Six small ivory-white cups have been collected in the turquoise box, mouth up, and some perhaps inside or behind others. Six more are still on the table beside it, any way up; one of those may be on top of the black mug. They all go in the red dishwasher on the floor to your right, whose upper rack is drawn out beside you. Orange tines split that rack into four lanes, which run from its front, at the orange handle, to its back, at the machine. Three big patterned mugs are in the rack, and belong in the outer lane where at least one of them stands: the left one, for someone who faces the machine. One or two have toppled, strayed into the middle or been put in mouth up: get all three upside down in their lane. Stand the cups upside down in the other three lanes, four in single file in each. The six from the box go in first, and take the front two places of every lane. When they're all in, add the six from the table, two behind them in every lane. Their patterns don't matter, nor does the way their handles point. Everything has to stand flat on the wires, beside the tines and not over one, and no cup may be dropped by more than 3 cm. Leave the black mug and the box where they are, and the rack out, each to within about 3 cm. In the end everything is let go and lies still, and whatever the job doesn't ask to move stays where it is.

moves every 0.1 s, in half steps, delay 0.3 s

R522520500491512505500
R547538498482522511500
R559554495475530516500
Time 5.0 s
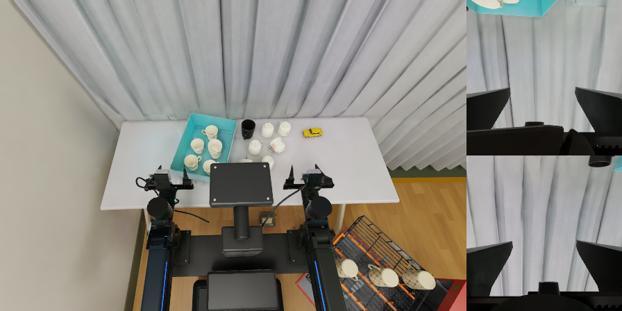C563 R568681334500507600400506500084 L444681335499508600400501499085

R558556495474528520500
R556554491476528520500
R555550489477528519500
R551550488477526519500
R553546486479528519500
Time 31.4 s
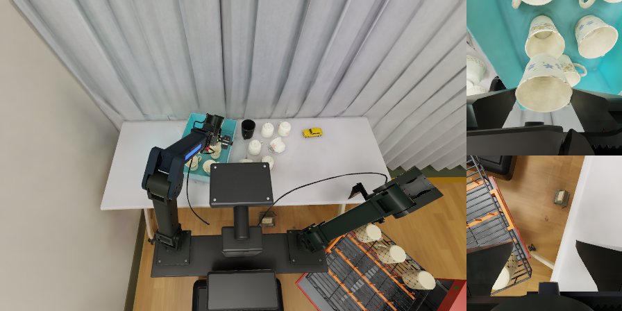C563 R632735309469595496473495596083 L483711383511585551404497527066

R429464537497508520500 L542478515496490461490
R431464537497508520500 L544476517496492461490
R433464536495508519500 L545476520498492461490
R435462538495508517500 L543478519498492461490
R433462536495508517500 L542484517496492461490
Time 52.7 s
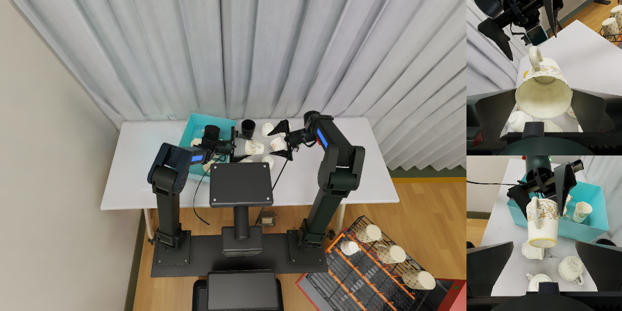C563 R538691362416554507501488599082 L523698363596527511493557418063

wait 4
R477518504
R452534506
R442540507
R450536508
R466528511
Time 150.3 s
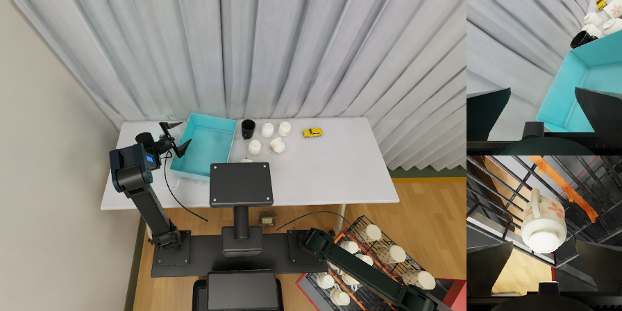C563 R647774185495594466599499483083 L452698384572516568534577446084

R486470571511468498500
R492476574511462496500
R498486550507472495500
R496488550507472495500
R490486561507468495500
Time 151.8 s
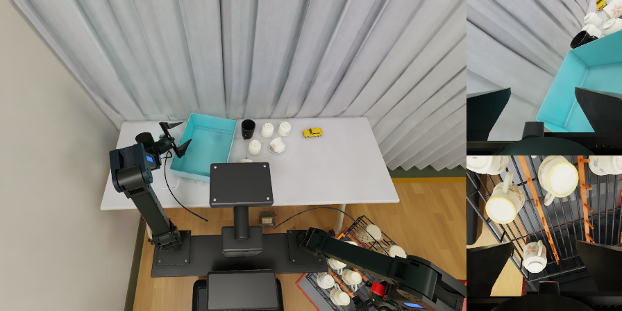C563 R637759223517598486590490542083 L452698384572516568534577446084

R491484557506472491500
R485482565508468491500
R489486557508472491500
R488484559508472491500
R485482568508468489500
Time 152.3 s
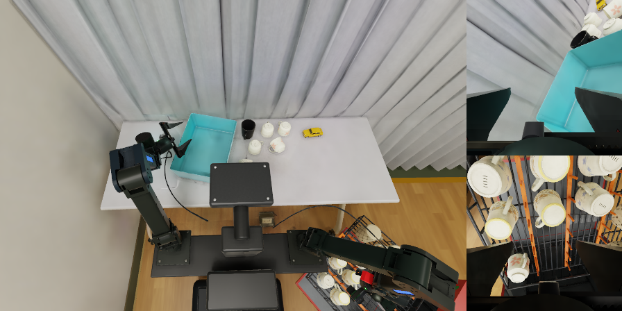C563 R632756237524597495578484561083 L452698384572516568534577446084

R488484559508472491500
R488484559508472491500
R485480566508468489500
R486484561510472489500
R488484561510472489500
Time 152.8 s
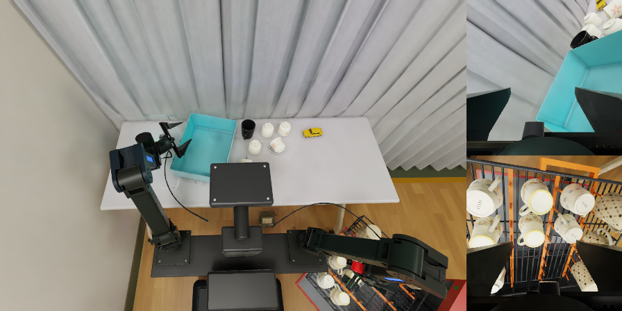C563 R628752251530595507560475576083 L452698384572516568534577446084

R487480569510468487500
R488482561510472489500
R486482561510470489500
R485480568510466489500
R489484557509474491500
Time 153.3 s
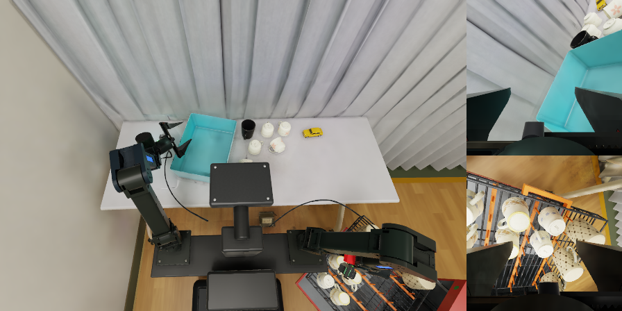C563 R625749264533592519542467585083 L452698384572516568534577446084

R487484557511474492500
R483480568512468490500
R487482557509474491500
R487482557509472491500
R483480566512466490500
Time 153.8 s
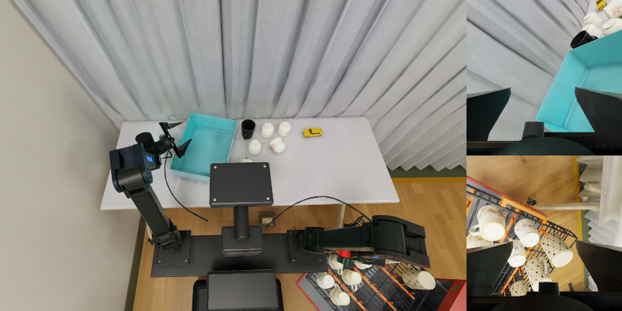C563 R621746277532589532519460590083 L452698384572516568534577446084

R485484556511472492500
R485484556511472492500
R481482566512468490500
R475478577514462488500
R473476577514460488500
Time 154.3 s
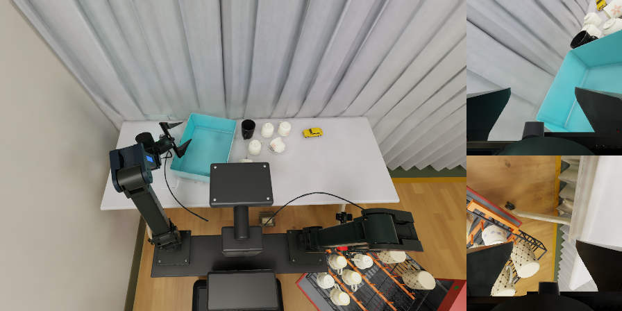C563 R618743289528585544498455589083 L452698384572516568534577446084

R471476576516460490500
R469476576516460490500
R479482553511472494500
R479482553511474492500
R471480564513468492500
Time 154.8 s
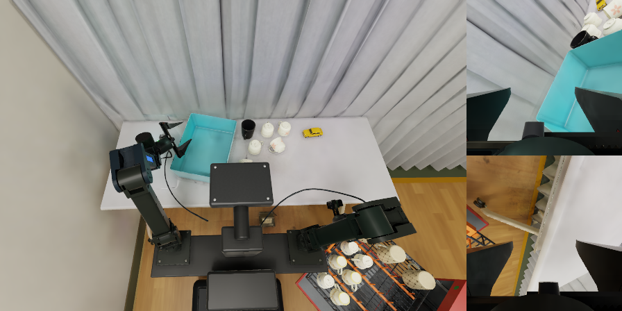C563 R611739308517579559465448578083 L452698384572516568534577446084

R478482551511474494500
R476482551513474494500
R468480562513468492500
R474482550513474494500
R474482550513476494500
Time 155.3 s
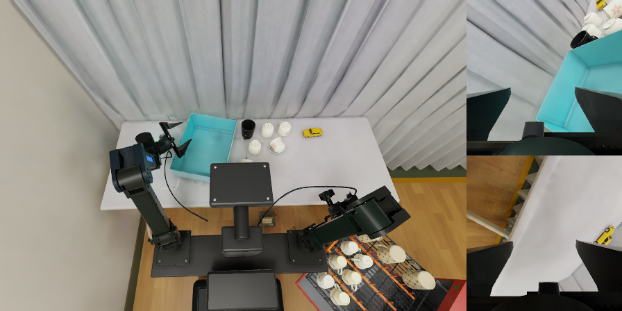C563 R607737318509575566448447567083 L452698384572516568534577446084

R466482559513470494500
R460478571516464490500
R458478570516464490500
R456480570518464491500
R456480570518466491500
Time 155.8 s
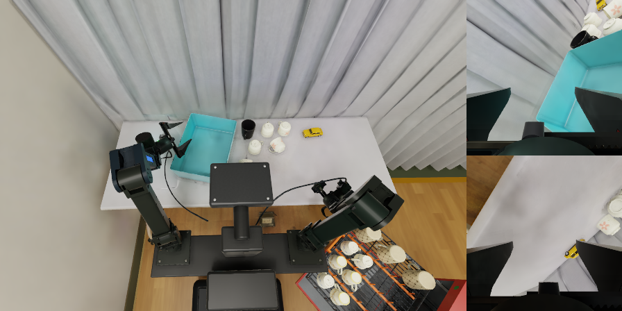C563 R600734331496570572431446548083 L452698384572516568534577446084

R465484553515474492500
R465484551515474492500
R460486558518470491500
R463484553515472492500
R461486550516472490500
